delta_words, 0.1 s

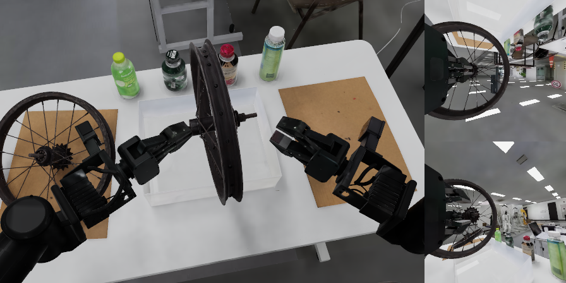R 131 608 343, -83 -7 55, -10 99 -2, 44. L -58 613 344, 79 -1 62, -2 -100 1, 9. Camera 892, 0 88 47, 100 0 0

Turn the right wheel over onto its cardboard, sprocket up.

R open 1 L right 1 up 3 tipaway 0 close 9
